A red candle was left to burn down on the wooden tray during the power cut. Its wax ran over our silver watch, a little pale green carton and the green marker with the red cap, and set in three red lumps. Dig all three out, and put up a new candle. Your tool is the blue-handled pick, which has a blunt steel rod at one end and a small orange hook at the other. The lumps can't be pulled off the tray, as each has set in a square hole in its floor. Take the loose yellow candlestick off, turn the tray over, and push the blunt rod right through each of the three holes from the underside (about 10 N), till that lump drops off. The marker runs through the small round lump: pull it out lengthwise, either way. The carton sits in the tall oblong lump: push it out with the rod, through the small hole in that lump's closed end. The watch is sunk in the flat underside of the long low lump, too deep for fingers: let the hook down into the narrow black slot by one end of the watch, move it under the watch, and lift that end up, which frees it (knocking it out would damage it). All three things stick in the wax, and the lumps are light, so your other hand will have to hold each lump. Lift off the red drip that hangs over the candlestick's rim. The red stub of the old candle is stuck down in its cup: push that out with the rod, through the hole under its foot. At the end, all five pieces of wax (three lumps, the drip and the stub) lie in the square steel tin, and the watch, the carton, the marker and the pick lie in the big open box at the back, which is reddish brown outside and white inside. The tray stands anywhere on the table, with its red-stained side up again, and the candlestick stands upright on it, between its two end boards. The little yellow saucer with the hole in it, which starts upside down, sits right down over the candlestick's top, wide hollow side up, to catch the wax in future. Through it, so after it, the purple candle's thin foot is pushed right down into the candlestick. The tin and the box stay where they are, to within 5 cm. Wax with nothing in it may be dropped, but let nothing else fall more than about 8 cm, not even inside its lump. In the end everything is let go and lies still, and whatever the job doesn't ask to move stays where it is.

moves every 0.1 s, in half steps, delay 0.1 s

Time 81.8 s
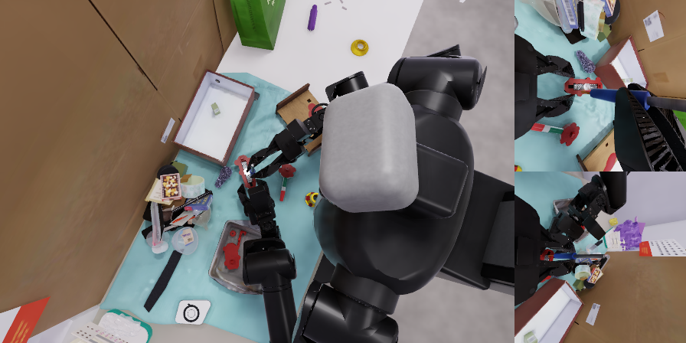C580 R493716286423542452447500585016e624684345 L493755288473568568593502536042e524688164

R501530502 L500502515502470499490
R504522500 L502504510502482499490
R502510499 L500502504502492499490
R501506497
hold
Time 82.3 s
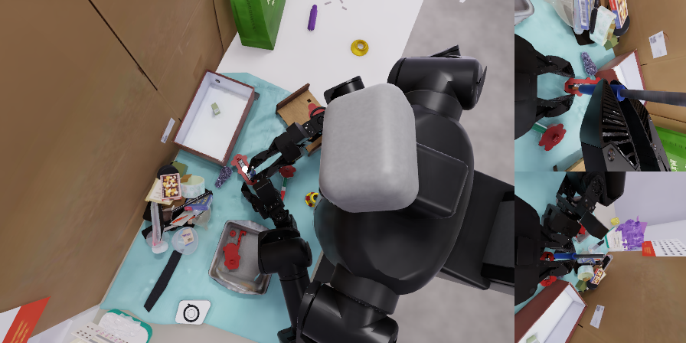C580 R493721286423542452447500585016e624684345 L493756290461568562585500553042e537694170

hold
hold
hold
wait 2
R500504500
R498506501499498498490
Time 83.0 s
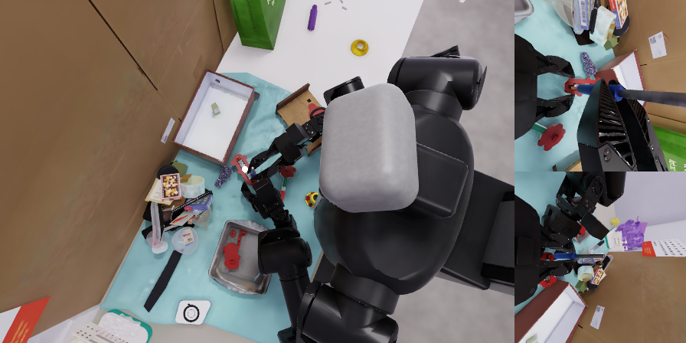C580 R493721286423542452447500585016e624684345 L493756290460567562585500553042e537694170

R497510499
R496514502497498499490
R498514501
R498512501
R500506500
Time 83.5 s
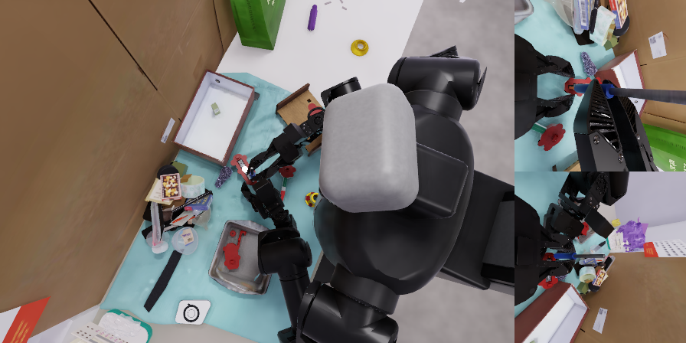C580 R493724286425542450445502584016e623684345 L493756290460567563585500553042e537694170

R500504500
hold
hold
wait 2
R500504500
R500508500
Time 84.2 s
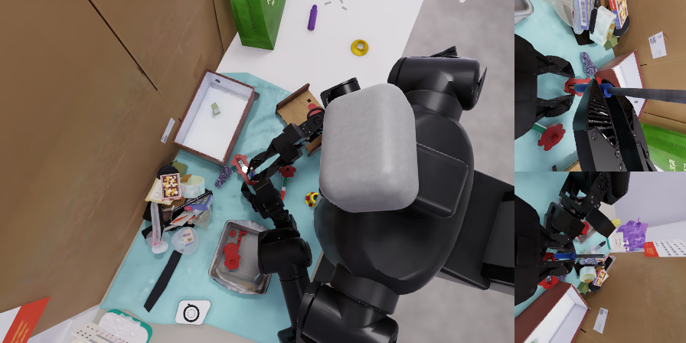C580 R493725286424542450445502584016e623685345 L493756290460567563585500553042e537694170

R500514500
R500518500
R498514501
R497506503
R493500510
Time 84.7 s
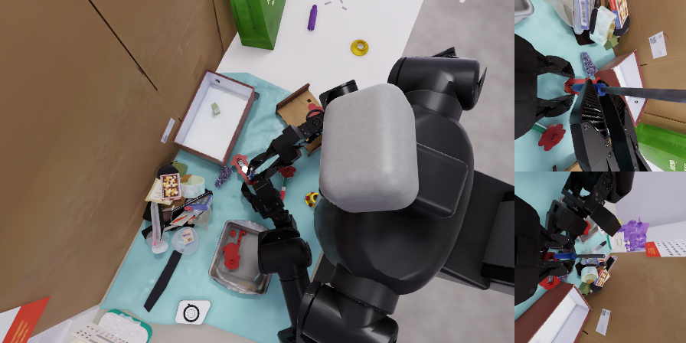C580 R493728286424542450445502584016e623685344 L493756290460567562585500553042e537694170

R490498516
R490496516
R492496512
R497488508
R498480505
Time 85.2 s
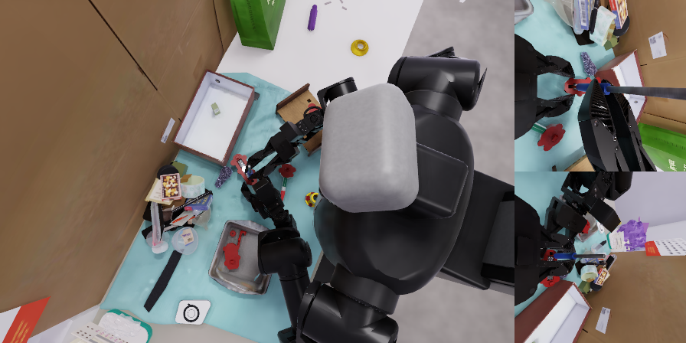C580 R491728288425542449445503583016e622685345 L493755290460567563585500553042e537694170

R497474503
R498470501 L501504497
R498474501 L500504496
R498484501
R506496493
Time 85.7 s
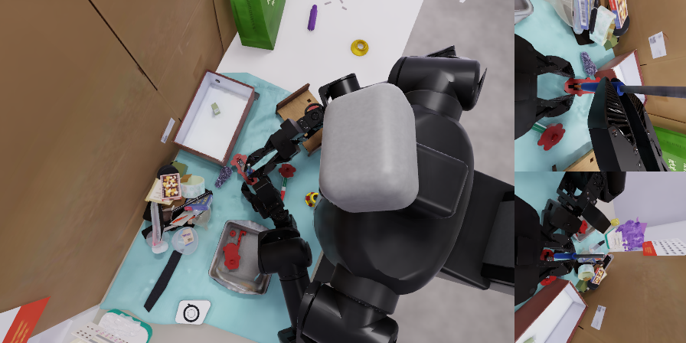C580 R491723288425542449445502584016e622685345 L493755290461567563585500553042e537694170

R512498483
R519490483
R519478489
R519472507
R519474522
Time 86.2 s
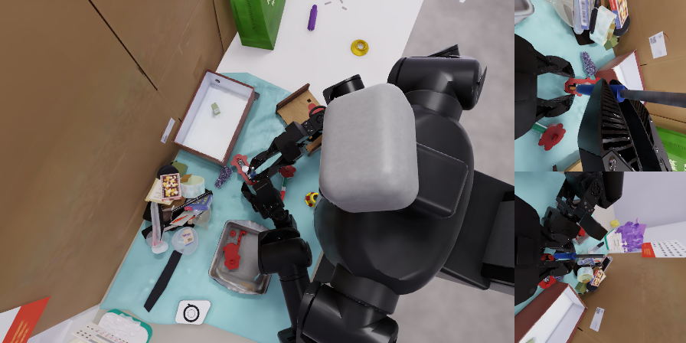C580 R494720285424542450445502584016e624683345 L493756290461567562585500553042e537694170

R515484524e521480503
R509490516e517488499
R503494507
R501496502
hold
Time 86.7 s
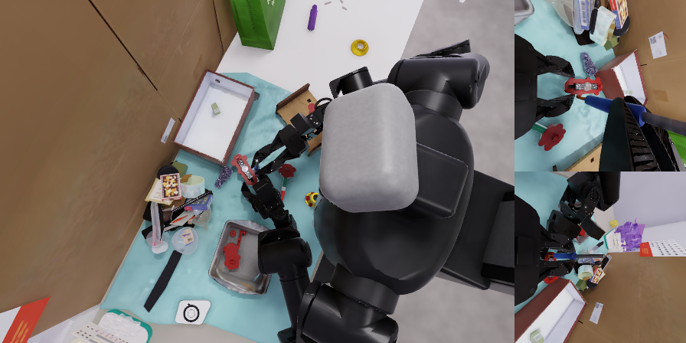C580 R496717289424542450445501584016e628680346 L493756290461567562585500553042e537693170

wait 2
R499488516
R496476530
R484468556489512496490 L500500496500510500490
R477466570476524491490 L500500491500518500490
R467480572456542485490 L493498479501534502490
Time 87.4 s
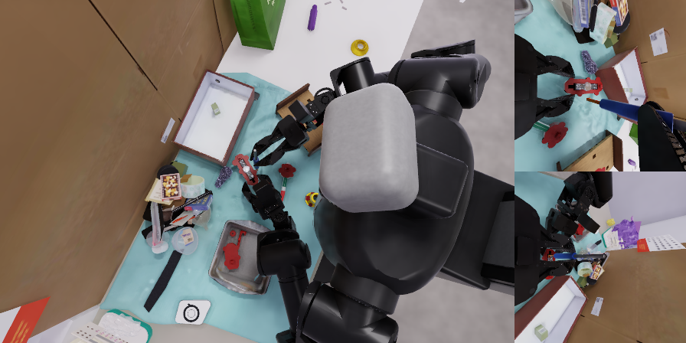C580 R495712296423541451450509586016e628681343 L494756289464568564587499549042e534692168

R465494564438554480490 L494496472501548502490
R467508563432560476490 L485498463497552503490
R466510566431560474490 L485498463499552503490
R463510563436558474490 L487502462499552503490
R460508562443558476490e441532408 L488506459497552503490
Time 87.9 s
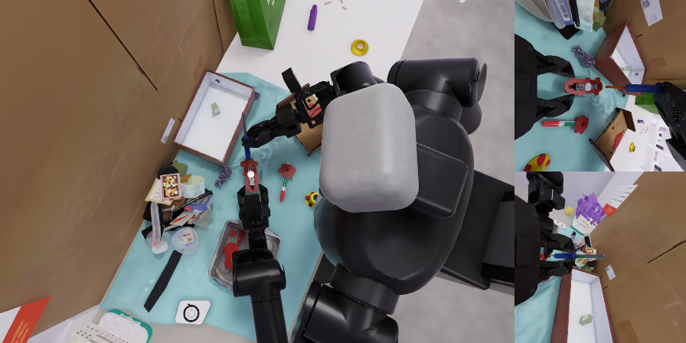C580 R487712311412536469500564577016e624691316 L495754283496566575600498507042e516680158

R455514565443562471490e447524452 L490506463499548503490e460472494
R454530563441564463490 L490504467498542501490e472484502
R439540559446566454490 L489504476498530501490
R430548554452564447490e388542538 L486502484499520503490
R426550540462556449490e363540556 L496504491498510501490
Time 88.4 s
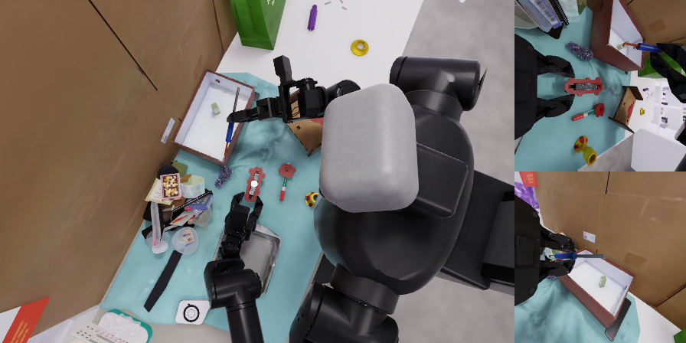C580 R476721331420560502560578518016e607699305 L494754276523566571595499470042e507674156

R427556533469548451490 L496504495
R441562520476532462490 L499504498
R453564513483522473490e411500541 L499504498
R477582506488514475490e445498534
R481586498494508481490
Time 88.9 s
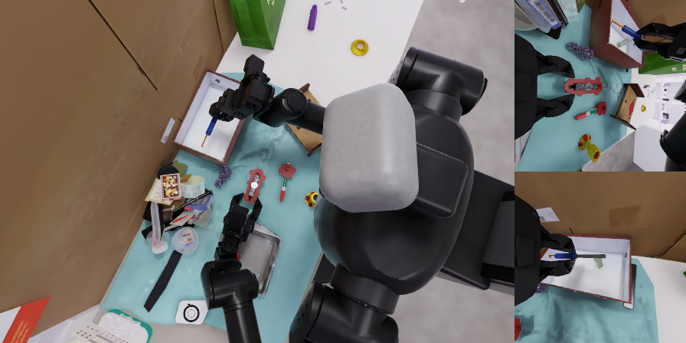C580 R464738338450586507583550475016e578704315 L494754275525567570594499467042e506673157

R489580496493506485490
R493570494493506485490e474496521
R493546499496504491490e482496532
R494526501499500494490
R498510501
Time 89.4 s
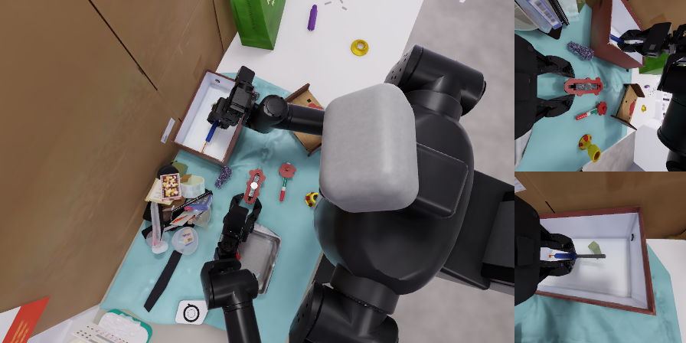C580 R462755338461592505587538468016e571703320 L494755275525567570594499467042e506673157

hold
hold
hold
R499502498500500500525
R499500498500500500525
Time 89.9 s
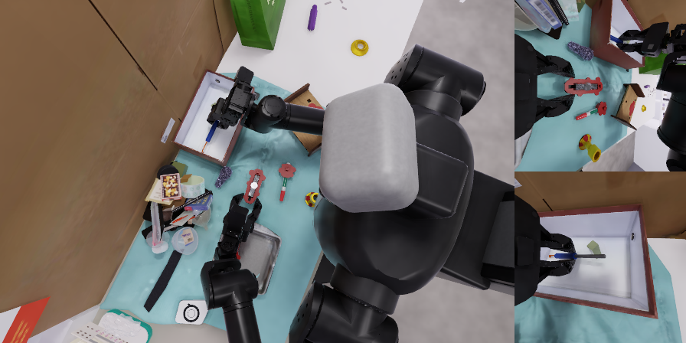C580 R461756338462592505587538468017e571703320 L494755275525567570594499467042e506673157

R499500498500500500521
R500500500500500500508
hold
hold
hold
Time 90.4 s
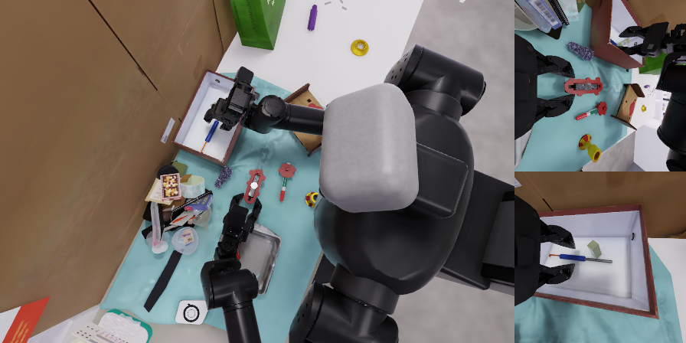C580 R461756338462592505587538468039e571703320 L494755275525567570594499467042e506673157

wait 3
R502484499501494502500
R504468500504490505500
R511436504510478508500
R515412500514468511500e537490582
R519402498518460516500e548482601
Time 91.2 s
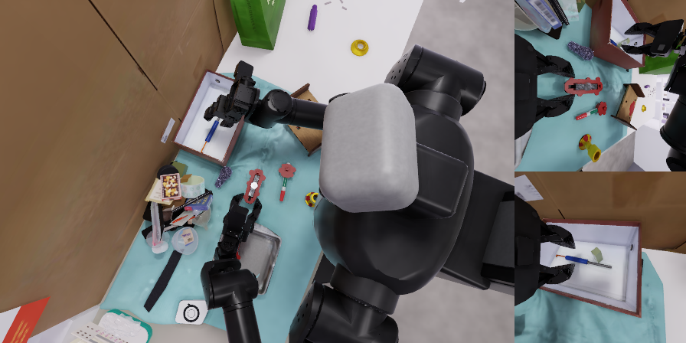C580 R462749338459591504588541477039e574703323 L494755275525567570594499467042e506673157

R524406491524454518500
R531430477525446521500
R538452467527440525500
R550472460530434528500
R555480453534428531500
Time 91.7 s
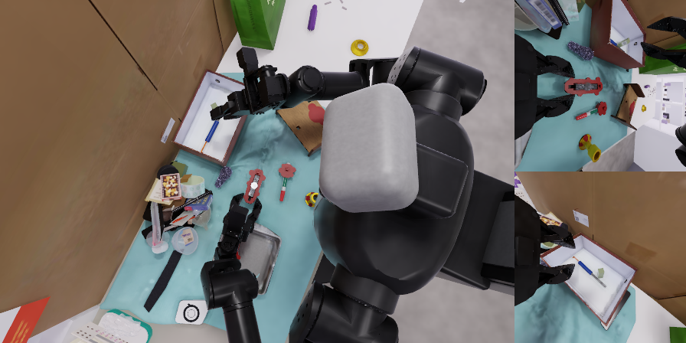C580 R469727332438579497574559533039e591695348 L494755275525567570594499467042e506673157

R561490450535426528500
R560492448536424530500
R555498446533424529500
R552506445531426525500
R545520440534422526500
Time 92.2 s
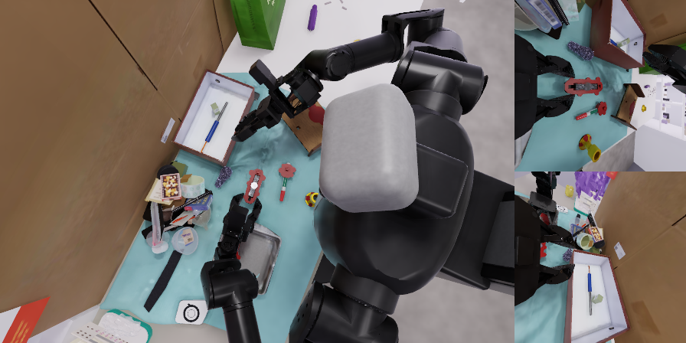C580 R482723317428563470512554583039e606677367 L494755275525567570594499467042e506673157

R543532430534416526500e480482523
R536544424532416523500e458508510
R528550426531418521500
R525552420531418519500
R525554420531418519500
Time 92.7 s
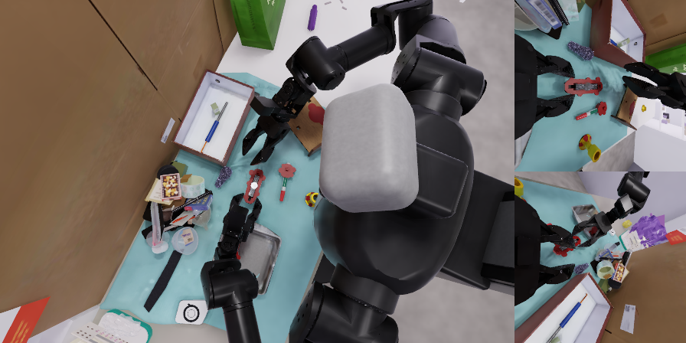C580 R492733298450562440438522575039e598674373 L494755275525567570594499467042e506673157

R521546431525428517500
R518540443521440512500
R512528464515460509500e455516488
R506516475509476505500e475514489
R504510489505490502500
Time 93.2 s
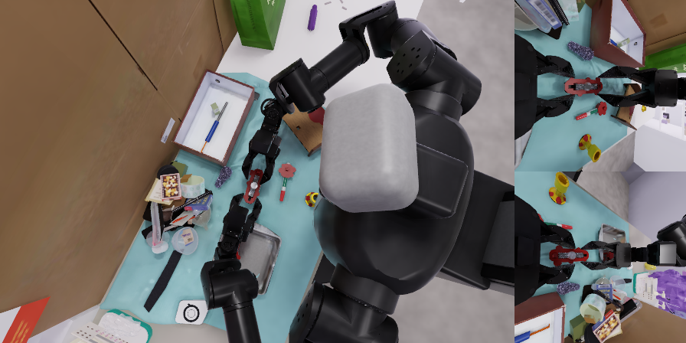C580 R496743284476570433406501535039e583678372 L494755275525567570594499467042e506673157

R500504496
hold
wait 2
R498504495
R498508490
R495518480499500498495
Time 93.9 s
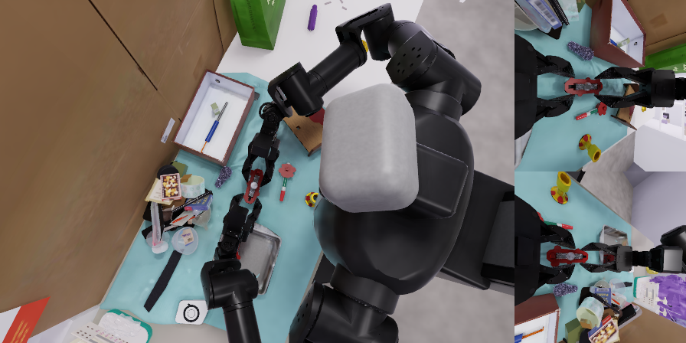C580 R496744282477571433405500532039e581679370 L494755275525567570594499467042e506673157

R492526473499498498495
R493526475
R494524483
R496518491
R498514495
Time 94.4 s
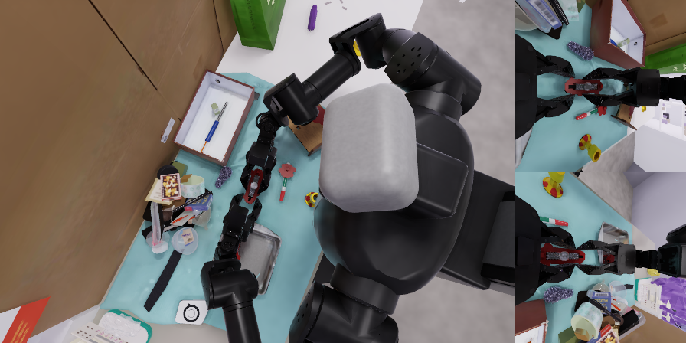C580 R495749277478571433405500531035e578683367 L494755275525567570594499467042e506673157

R499510498
R499508498
R502504499502500499465
R502502499500500500465
R500502500500500500475
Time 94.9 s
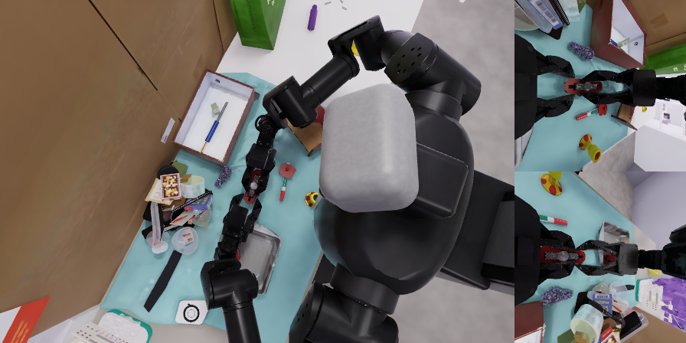C580 R495751276479571433405500531021e577684366 L494755275525567570594499467042e506673157

R501502502500500500483
R501502502500500500482
R501502502500500500482
R501496502
R501488502
R501490502
R498494501
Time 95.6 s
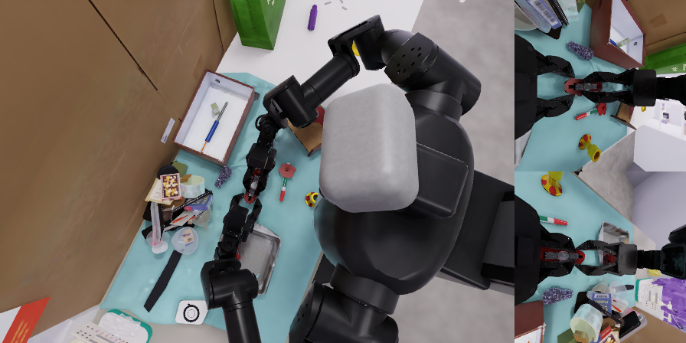C580 R495750276478571433405500531018e577683366 L494755275525567570594499467042e506673157

hold
hold
R499494503
R499488503
R500478500
R500468500
